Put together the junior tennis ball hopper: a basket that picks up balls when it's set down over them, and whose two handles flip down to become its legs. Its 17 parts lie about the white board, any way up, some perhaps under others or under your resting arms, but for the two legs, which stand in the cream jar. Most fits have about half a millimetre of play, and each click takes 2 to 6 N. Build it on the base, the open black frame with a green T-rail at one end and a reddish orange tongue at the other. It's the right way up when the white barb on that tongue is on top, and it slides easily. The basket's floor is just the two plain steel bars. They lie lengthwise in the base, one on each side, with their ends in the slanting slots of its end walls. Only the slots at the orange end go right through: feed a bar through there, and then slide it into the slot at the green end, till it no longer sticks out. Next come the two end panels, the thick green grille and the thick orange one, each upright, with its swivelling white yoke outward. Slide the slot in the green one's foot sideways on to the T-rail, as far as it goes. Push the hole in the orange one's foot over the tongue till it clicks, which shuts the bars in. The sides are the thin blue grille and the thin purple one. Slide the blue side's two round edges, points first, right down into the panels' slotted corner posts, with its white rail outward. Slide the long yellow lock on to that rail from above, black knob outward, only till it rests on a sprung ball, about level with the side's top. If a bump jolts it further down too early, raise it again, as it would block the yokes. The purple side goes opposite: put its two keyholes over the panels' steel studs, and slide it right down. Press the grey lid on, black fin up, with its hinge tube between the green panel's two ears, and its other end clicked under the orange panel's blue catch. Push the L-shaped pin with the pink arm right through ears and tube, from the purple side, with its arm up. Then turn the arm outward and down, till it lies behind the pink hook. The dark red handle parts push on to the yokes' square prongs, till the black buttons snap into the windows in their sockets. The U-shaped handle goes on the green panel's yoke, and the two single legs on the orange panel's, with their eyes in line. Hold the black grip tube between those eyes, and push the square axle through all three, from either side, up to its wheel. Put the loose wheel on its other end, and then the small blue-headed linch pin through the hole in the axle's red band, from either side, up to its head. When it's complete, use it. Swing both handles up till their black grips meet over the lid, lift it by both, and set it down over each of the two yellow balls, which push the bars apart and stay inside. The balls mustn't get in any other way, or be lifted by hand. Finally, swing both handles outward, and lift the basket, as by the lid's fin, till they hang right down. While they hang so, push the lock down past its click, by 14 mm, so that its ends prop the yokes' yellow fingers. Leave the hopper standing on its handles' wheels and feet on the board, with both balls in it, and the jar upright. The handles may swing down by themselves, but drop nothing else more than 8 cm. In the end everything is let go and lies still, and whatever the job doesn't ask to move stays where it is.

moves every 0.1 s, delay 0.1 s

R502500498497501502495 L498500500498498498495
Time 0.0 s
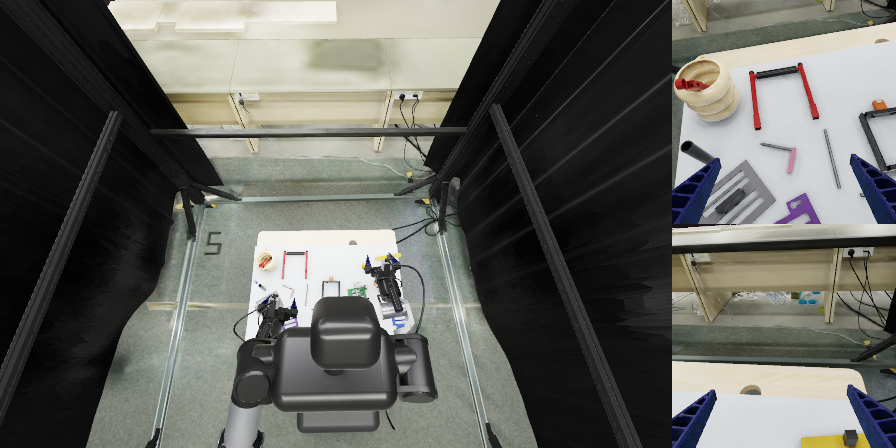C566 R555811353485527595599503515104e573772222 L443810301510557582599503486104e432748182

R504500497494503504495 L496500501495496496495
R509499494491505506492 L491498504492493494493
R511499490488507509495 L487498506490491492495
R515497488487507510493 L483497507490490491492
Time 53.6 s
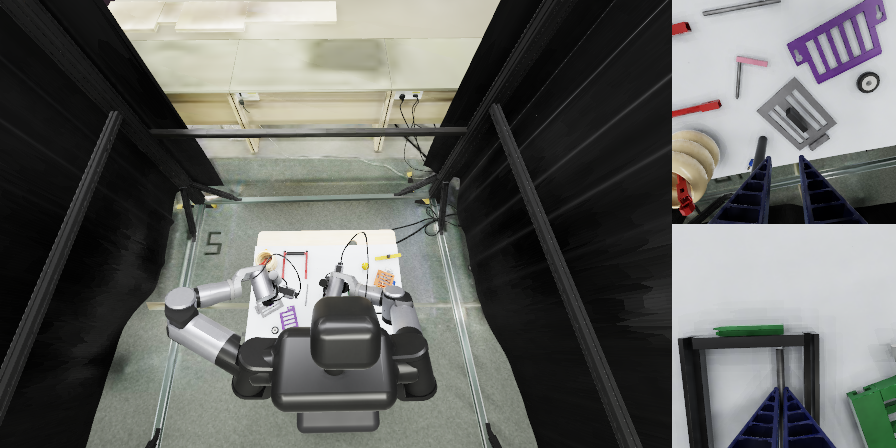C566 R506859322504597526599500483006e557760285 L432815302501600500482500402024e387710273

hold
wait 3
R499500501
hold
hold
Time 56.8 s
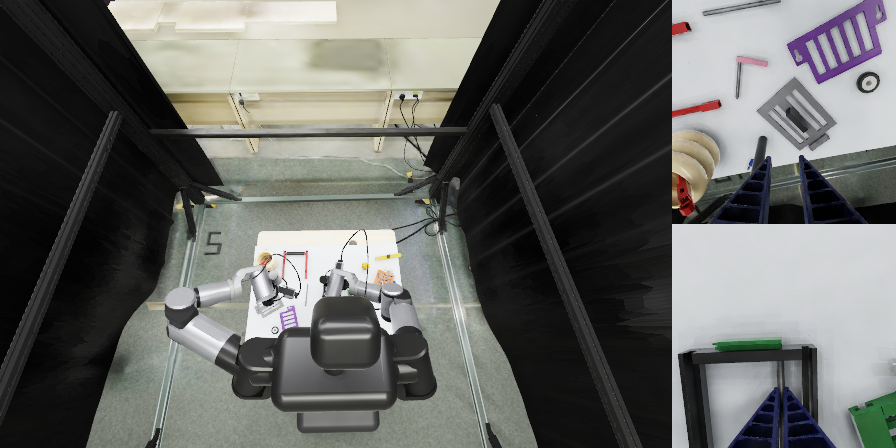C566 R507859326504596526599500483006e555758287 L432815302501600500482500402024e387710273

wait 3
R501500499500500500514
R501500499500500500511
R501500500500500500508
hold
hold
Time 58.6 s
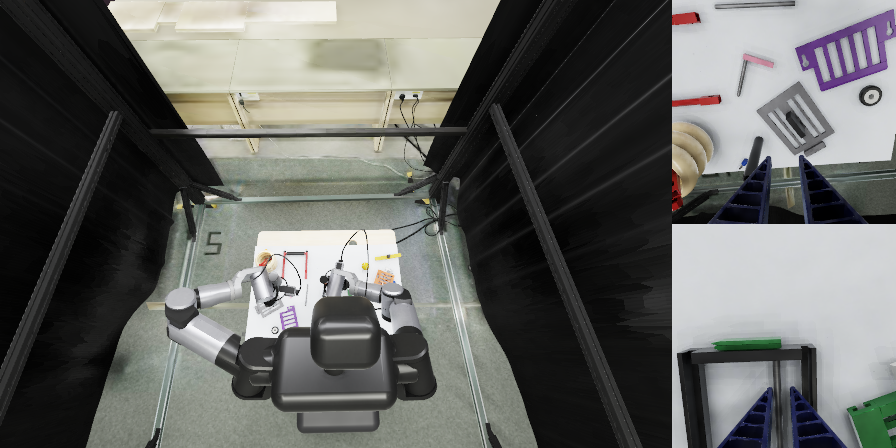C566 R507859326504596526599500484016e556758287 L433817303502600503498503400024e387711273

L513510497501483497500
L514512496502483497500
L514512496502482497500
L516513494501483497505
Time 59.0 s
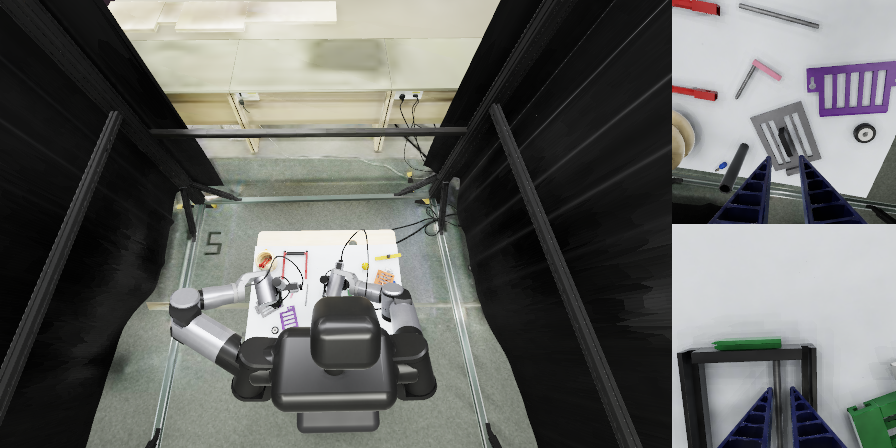C566 R507859326504596526599500484016e556758287 L437820302504600506521505402024e387715273

L516514495502483497505
L516516494501483497500
L517516494501483497500
L516516496502482497500e506528496
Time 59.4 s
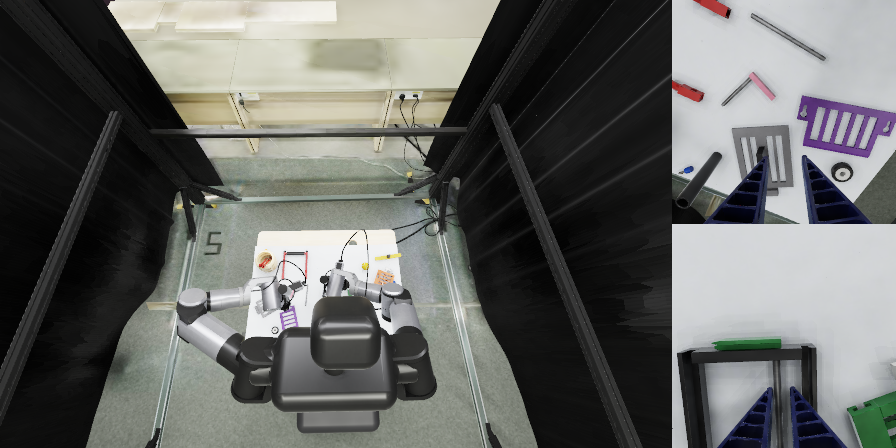C566 R507859326504596526599500484016e556758287 L445827300507599511550506413028e390723274

L516516494501482497500e506529494
L516517494501482497500
L517516495502482498500
L516516495501482498500
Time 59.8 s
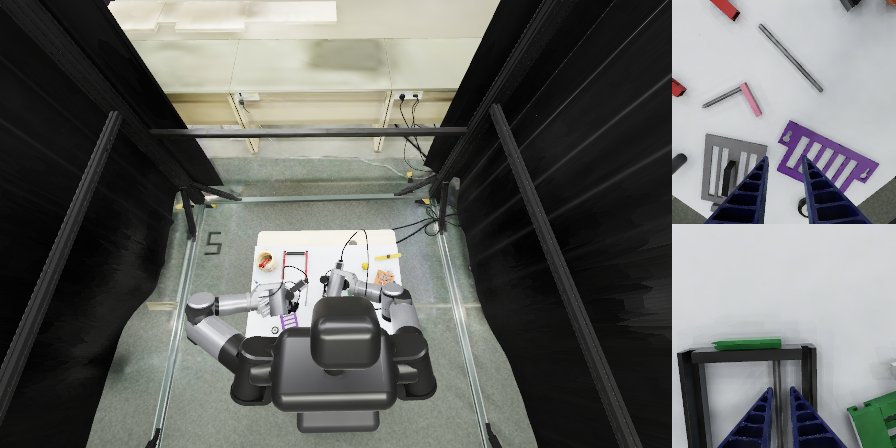C566 R507859326504596526599500484016e556758287 L451833299507598516572506431028e393734272

L516515495501483497500
L513515496502482498500
L513514495501482498500
L513513495501482497500
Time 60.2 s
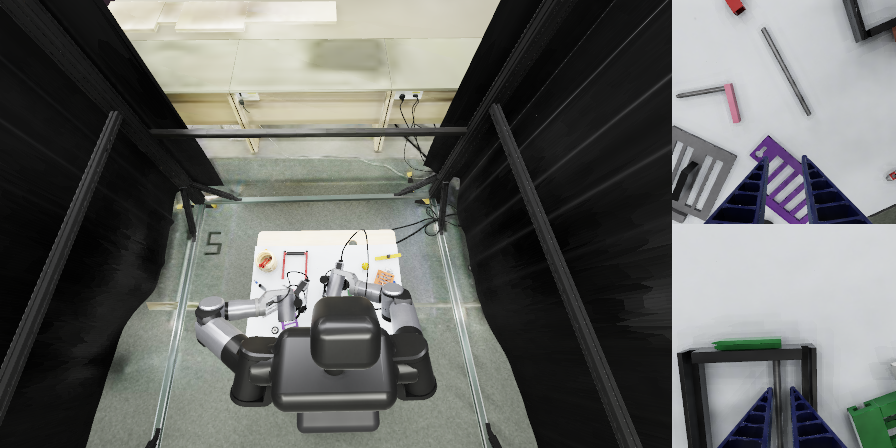C566 R507859325504596526599500484016e556758287 L458839298506598520588505453028e397744270

L511512497502482497500e510523485
L510511496502482498500
L509509496501482498500
L506509498501485498500
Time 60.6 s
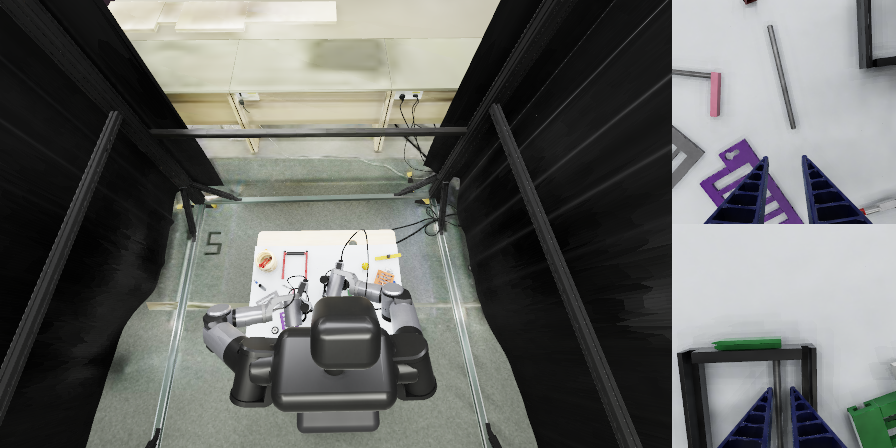C566 R507859325504596526599500484016e556758287 L462844297503597524598502478028e402753266

L503509500501489498500
L502508499501492499500
L502504500500496499500
L501504500
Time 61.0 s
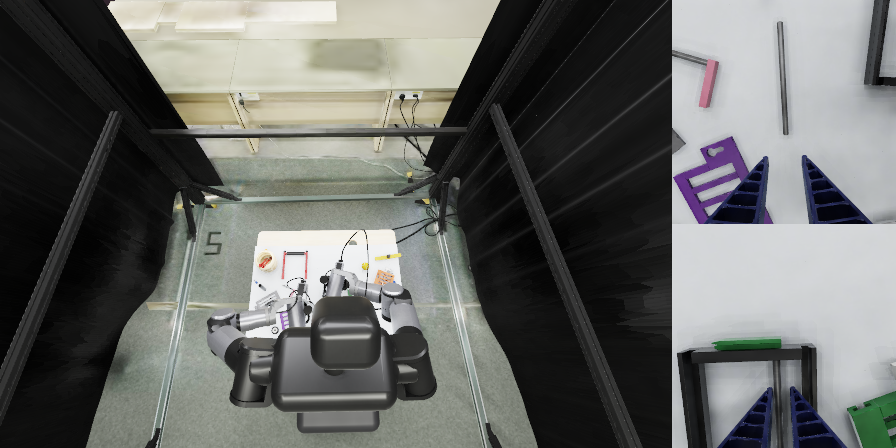C566 R507859325504596526599500484016e556758287 L464847296502596526600500493028e404757263

L500505502
L501505502500499500500
L501505501
L501505501
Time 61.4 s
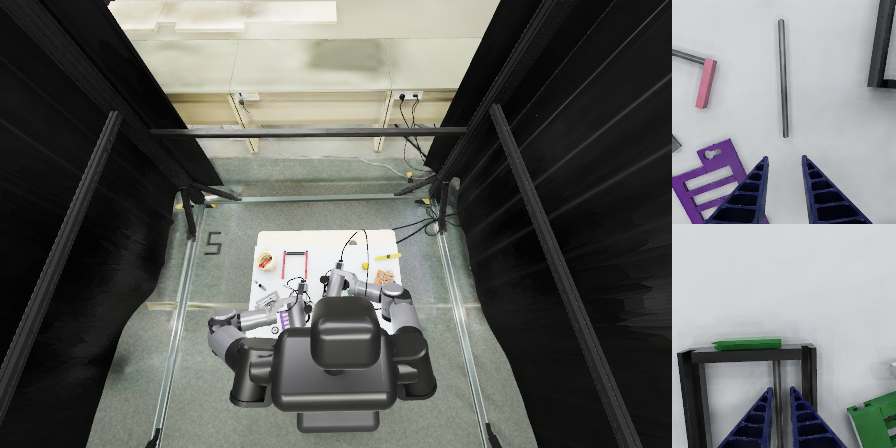C566 R507859325504596526599500484016e556758287 L464849297502597526600500494028e405757263

L501503500
hold
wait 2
L501503500
L500505500
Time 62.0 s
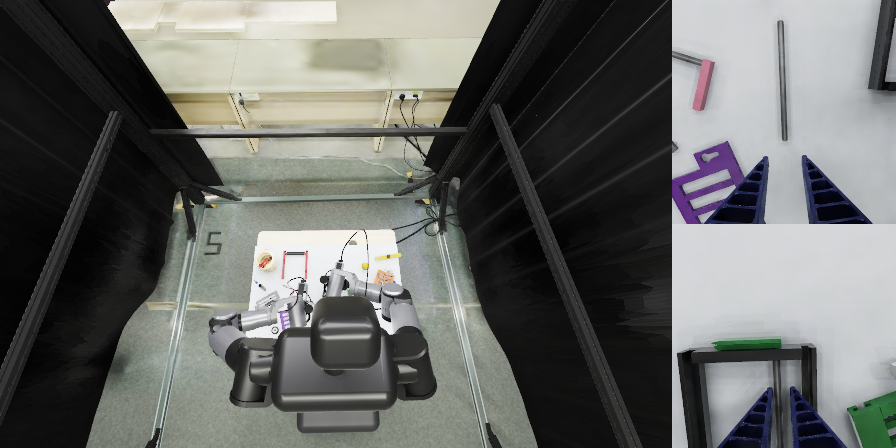C566 R507859325504596526599500484016e556758287 L464850297502597526600500494029e405758263

L500504500
L500504501
L501505501
L501505501
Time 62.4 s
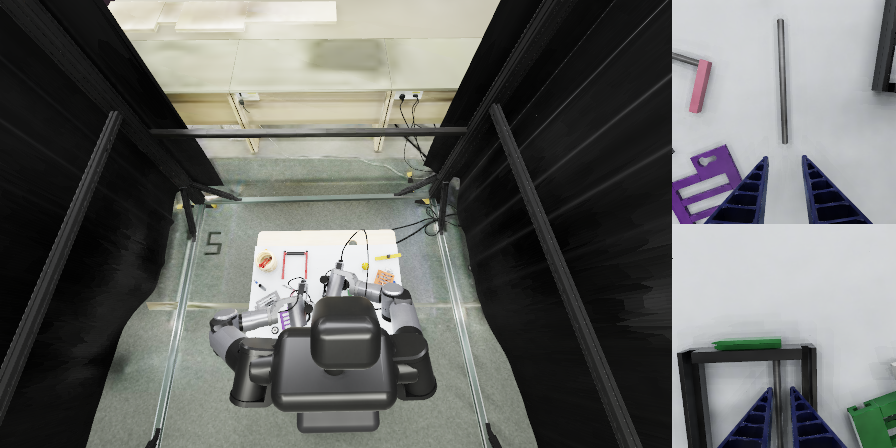C566 R507859325504596526599500484016e556758287 L464851298502597526600500494029e406758263

L500504500
L500504501
L500505501
L501505501
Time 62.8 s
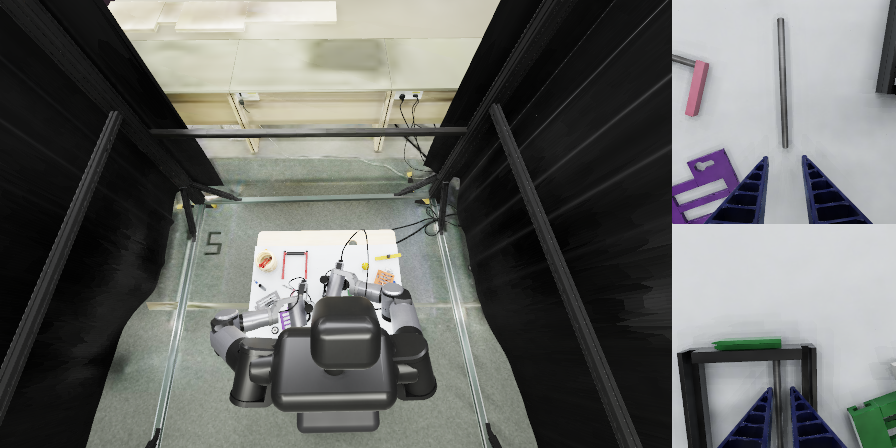C566 R507859325504596526599500484016e556758287 L464853298502597526600500494029e407759263

L500503501
L500504501
L500505501
L501506501
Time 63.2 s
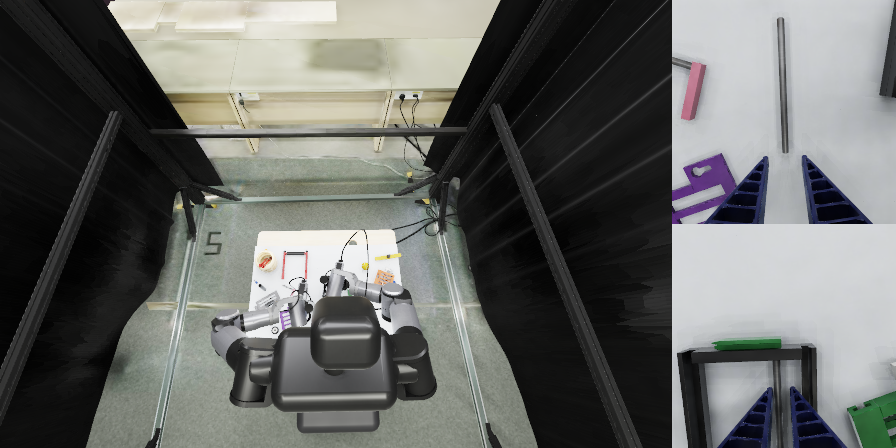C566 R507859325504596526599500484016e556758287 L464855298502597526600500494029e407759263

L501504501
L500503501
L500504501
L501505501
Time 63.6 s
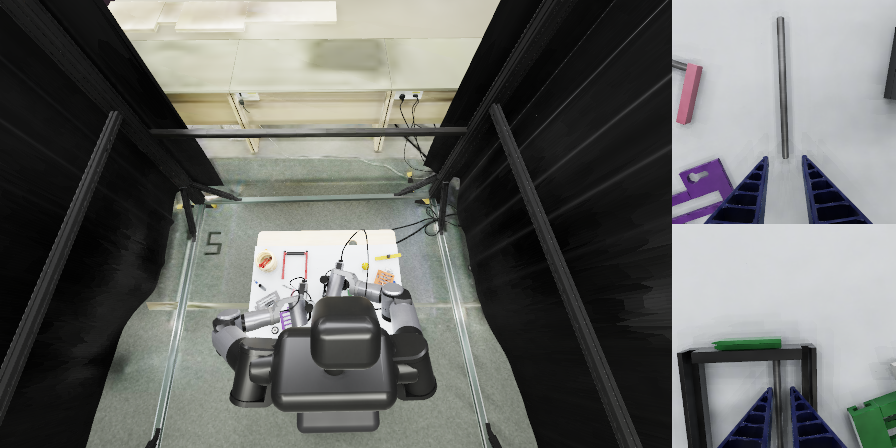C566 R507859325504596526599500484016e556758287 L464856299502597526600500494029e408760263

L501504501
L500504501
L500505501
L501505501
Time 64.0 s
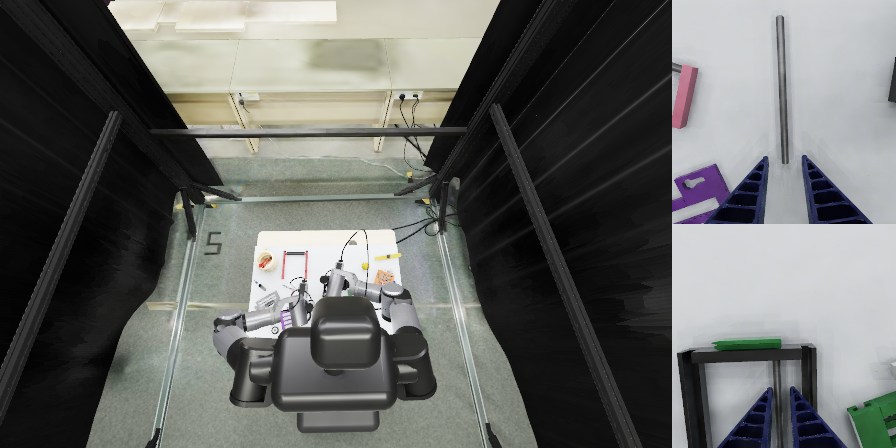C566 R507859325504596526599500484016e556758287 L464858299502597526600500494029e409760263

L501504501
L500503501
L500502501
hold
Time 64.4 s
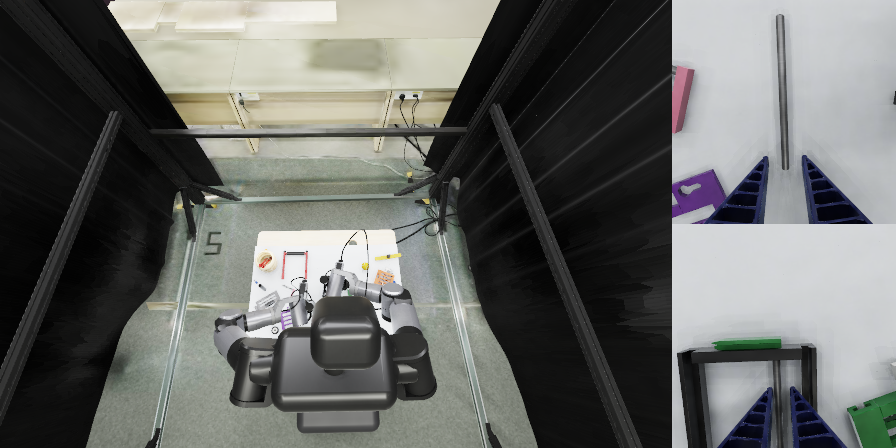C566 R507859325504596526599500484016e556758287 L464860300502597526600500494029e409761263

hold
L500500500
hold
hold
hold
hold
L500499500
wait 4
L500500500500500500472
L500500500500500500472
L500500500500500500486
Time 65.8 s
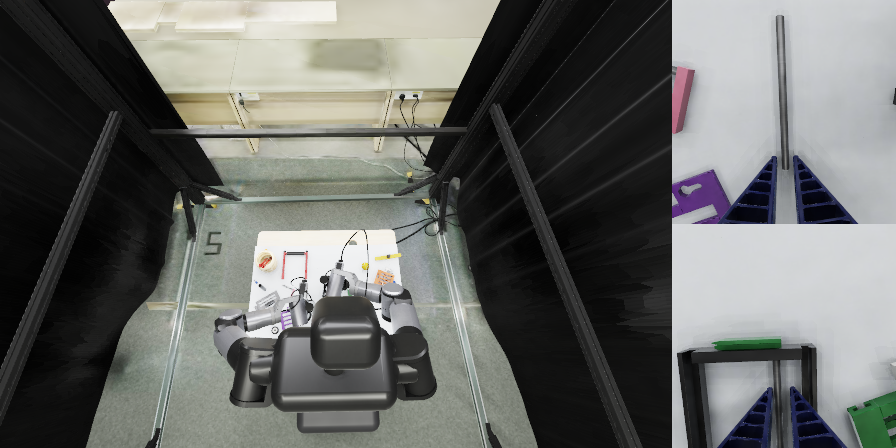C566 R507859325504596526599500484016e556758287 L464860300502597526600500494011e409761263

hold
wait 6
R499495498 L500495500
R499490497 L500490500
R498483496 L501483500
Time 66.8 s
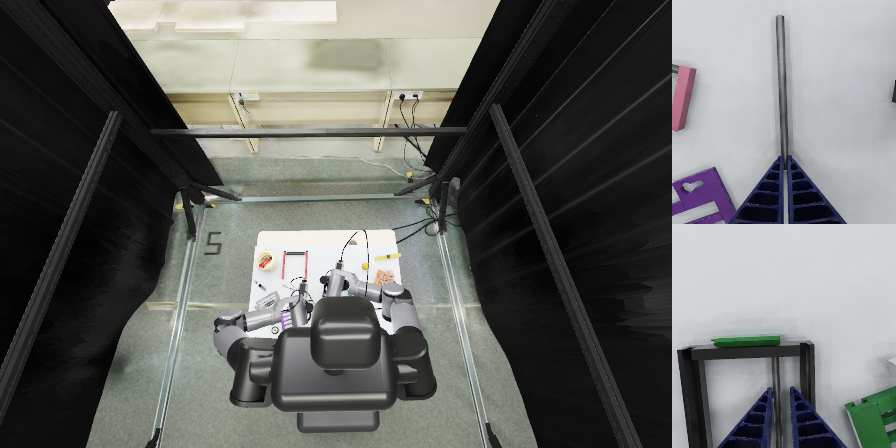C566 R507858325505597526599500483016e557757287 L464858299501597526600500494006e409760263

R498476496 L503477500
R506474497 L515484491500502496496
R515475498 L526493482499504493496
R513483499 L520498482499503495496
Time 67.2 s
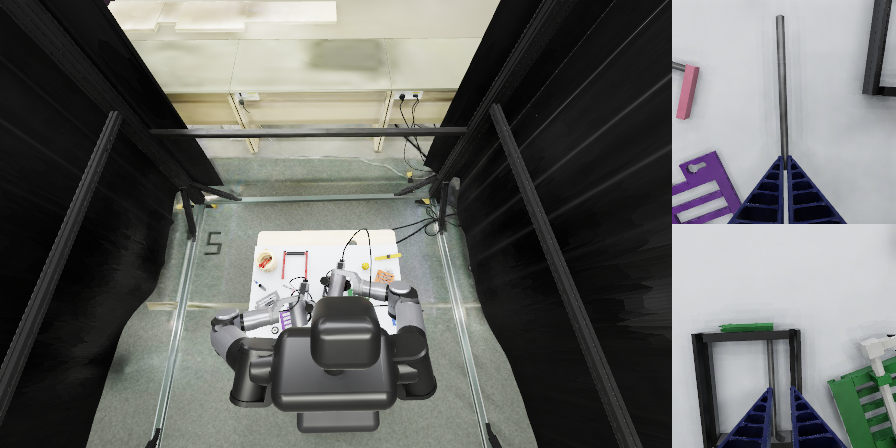C566 R510849323505597526599499483016e563755289 L468852297505597526600497492006e407759263

R515486499 L521500483499502495496e504509488
R525484499 L525502479499502495496
R531482499 L529503475499502494496
R517488498 L519502484500502496496
